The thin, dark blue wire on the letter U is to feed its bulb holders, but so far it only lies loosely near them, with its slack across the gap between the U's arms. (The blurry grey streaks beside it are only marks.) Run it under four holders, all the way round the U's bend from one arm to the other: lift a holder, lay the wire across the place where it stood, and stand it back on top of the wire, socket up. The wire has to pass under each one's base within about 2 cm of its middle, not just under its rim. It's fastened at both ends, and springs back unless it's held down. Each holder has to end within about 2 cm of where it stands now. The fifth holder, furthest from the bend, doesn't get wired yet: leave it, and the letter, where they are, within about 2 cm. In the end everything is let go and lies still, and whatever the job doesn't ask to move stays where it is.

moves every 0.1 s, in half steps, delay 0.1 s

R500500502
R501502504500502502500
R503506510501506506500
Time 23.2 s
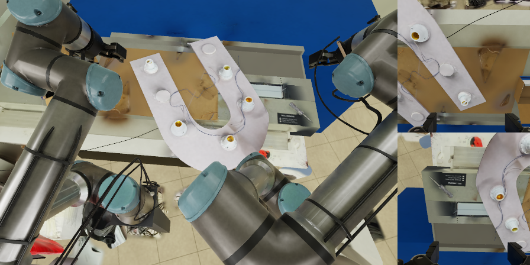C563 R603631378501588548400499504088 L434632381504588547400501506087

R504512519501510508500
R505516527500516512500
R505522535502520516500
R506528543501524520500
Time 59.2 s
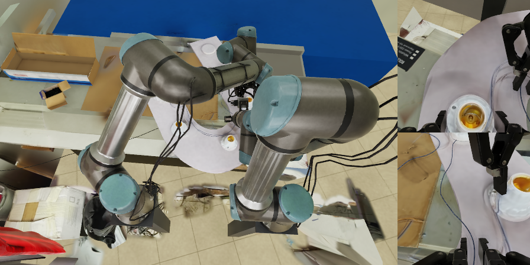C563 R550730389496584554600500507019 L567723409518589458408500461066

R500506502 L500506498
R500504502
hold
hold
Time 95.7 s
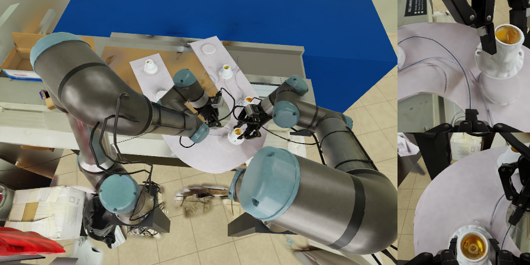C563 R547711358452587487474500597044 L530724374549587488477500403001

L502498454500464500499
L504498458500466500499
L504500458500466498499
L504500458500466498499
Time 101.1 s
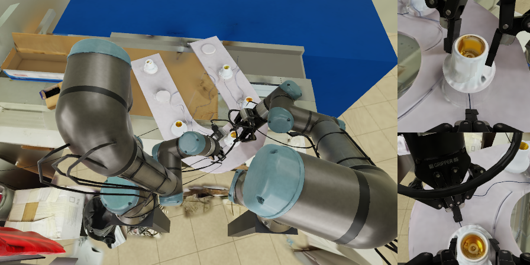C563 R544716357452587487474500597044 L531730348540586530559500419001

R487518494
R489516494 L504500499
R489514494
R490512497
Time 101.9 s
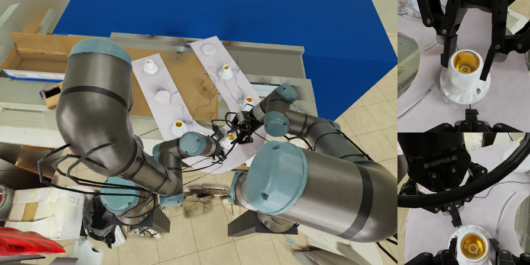C563 R541720356452587487474500597044 L532730347541586530559500419001

R498510498
R498510500
R498510500
R498510500
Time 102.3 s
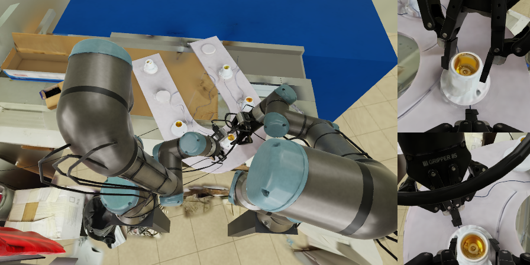C563 R541721356452587487474500597044 L532730347540586530559501419001

R498510498
R498510498
R498510498
R498510498
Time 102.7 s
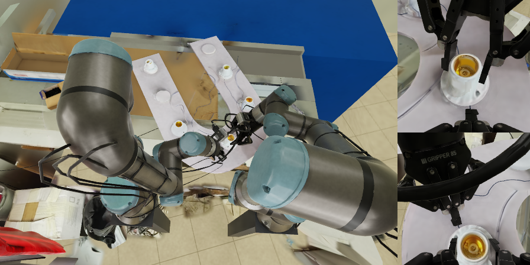C563 R541722356452587487474500597044 L532730347540586530559501419001

R498508498
R498506498
R498504498
hold
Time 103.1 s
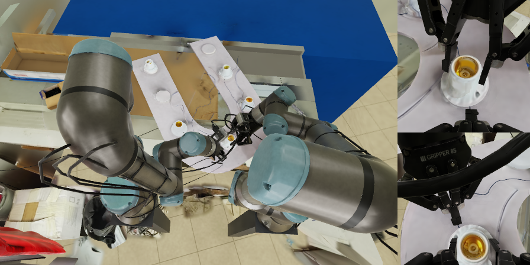C563 R541723356452587488474499597044 L532730347540586530559501419001

hold
hold
R500502498498498500523
R498502498498498500523 L500502500
R500502498498498500523 L500502500500500500517
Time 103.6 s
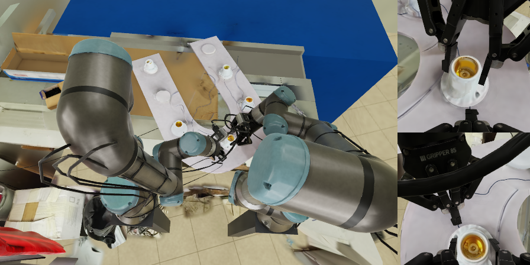C563 R541723356452587487474500597044 L532730347540586530559500419001

R500502498500500500523 L500502500500500500517
R500496500500500500521 L498500500500500500517
R500492500 L498496500500500500517
R508456503 L493460495500500500511
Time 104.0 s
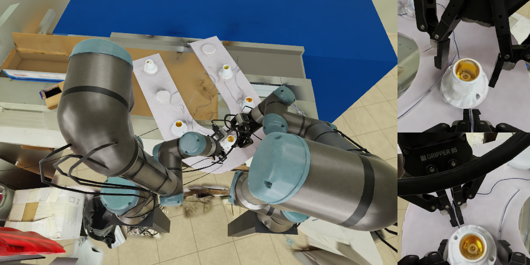C563 R541723356452587487474500596067 L532730347541586530559500419012

R515422506 L485422490
R497402524500484500460 L468404500500482500540
R477392539500466500460 L452398510500466500540
R452392556500452500460 L437402520498450500540
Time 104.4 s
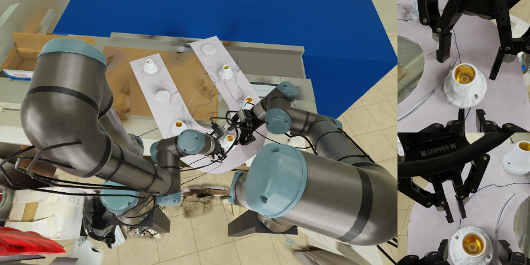C563 R542716357452586486472500596067 L530723347540586531560500420018

R434394568500440500490 L426408528498442500540
R439414563500448500465 L432426525500448500540
R447432551500456500480 L443442523500456500525
R456450543500466500492 L453456518500466500510
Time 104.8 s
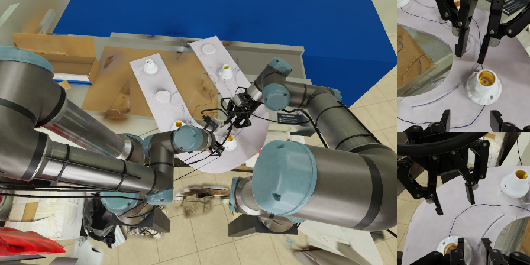C563 R535704364456586476452500588026 L522712350532587538576500435057

R463460533500472500492 L462464515500472500508
R467466532500476500500 L466468514500476500505
R470468528500478500500 L470472512500478500500
R474472527500480500500 L474474511500480500500
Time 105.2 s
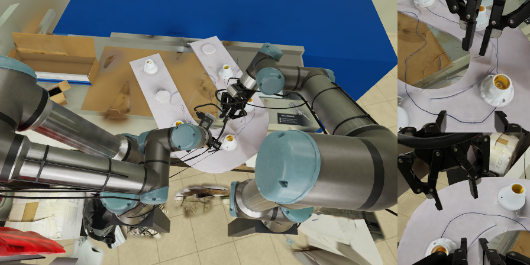C563 R531698369460586470441500581018 L517708352527587542584500445065

R472482527500482500500 L472482512500480500500
R472492529500484500500 L470488512500480500500
R470500530500484500500 L468492514500478500500
R467506532500484500500 L468496514500478500500
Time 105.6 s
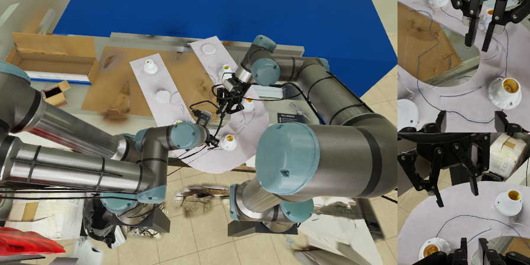C563 R527696372462586467435500576018 L514706353523587544588500453065

R465508534500484500500 L466498514500476500500
R470508530500486500500 L470498512500480498500
R470510530500486500500 L470498512500480498500
R470512530500486500500 L470498514500480498500
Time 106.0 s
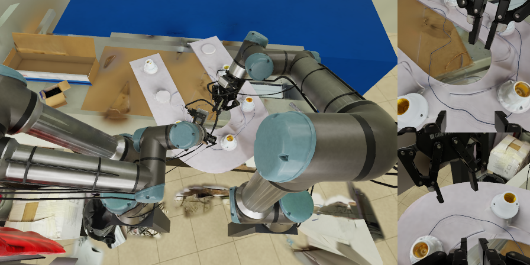C563 R523697376464586465430500572018 L510705354519587546592500461065

R470514530500484500500 L468500514500478500500
R467514532500484500500 L466502514500478500500
R467516532500484500500 L464502513500476500500
R470514530500486500500 L468500514500478500500
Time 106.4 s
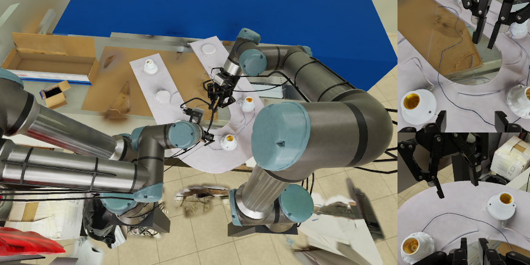C563 R520698379467586462426501567018 L506706356516587547595500469065

R470516530500486500500 L468500514500478500500
R470518530500486500500 L468500514500480500500
R470518530500486500500 L468500514500480500500
R470520530500486500500 L468500514500478500500
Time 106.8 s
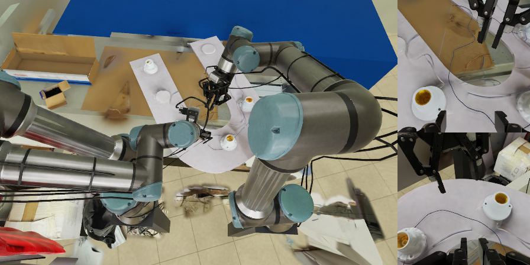C563 R516700383469586460422501562018 L502706358511587548598500478065

R470520530500484500500 L468500514500478500500
R470522530500484500500 L468500512500478500500
R470522530500486500500 L468500512500478500500
R470524530500486500500 L468500512500478500500
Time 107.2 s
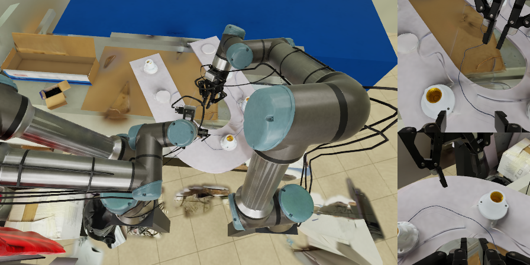C563 R513703387471586458418501557018 L498706359507587549599500487065

R470524530500486500500 L470500512500480500500
R470526530500486500500 L470500512500480500500
R470526530500486500500 L470500512500480500500
R472524529500486500500 L472500512500480500500
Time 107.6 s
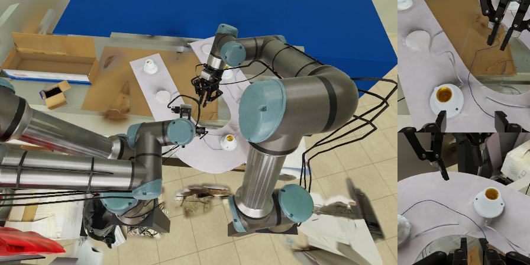C563 R509705390474586457415501552018 L494707361502587550600500495065

R474522525500488500500 L474500511500482500500
R477520523500490500500 L476500511500484500500
R479520519500490500500 L479500509500486500500
R482518518500492500500 L481500508500488500500
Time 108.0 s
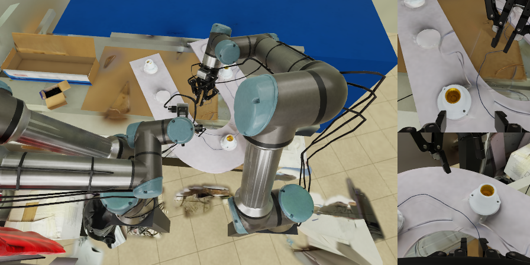C563 R506708393476586456412501548018 L491707362499587550600500503065

R484518516500492500500 L483500508500488500500
R486516514500492500500 L485500506500490500500
R486514514500494500500 L485500506502490500500
R488512513500494500500 L487500506502492500500
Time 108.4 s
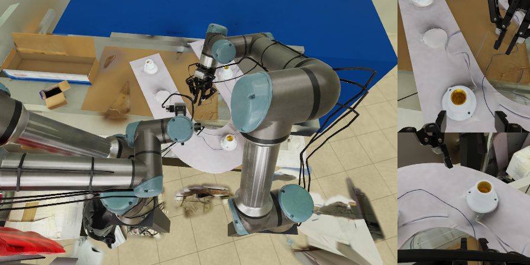C563 R504710395478586455411501545018 L489707363496587549600500508065

R488512513 L487500504500492500500
R490510511500496500500 L489500505500492500500
R491510509 L489500505500494500500
R493510509500496500500 L492500503500494500500
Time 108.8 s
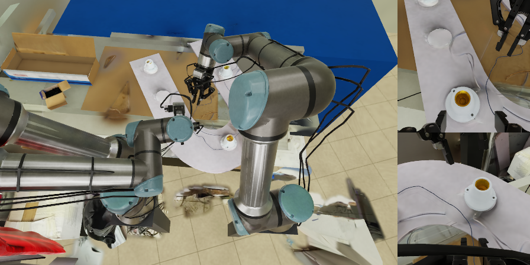C563 R502712397479586454410501543018 L488707363495587550599500511065

R493508507 L492500503
R493508507 L494498503
R493506505500496500500 L494498503500496500500
R493506505 L494498501
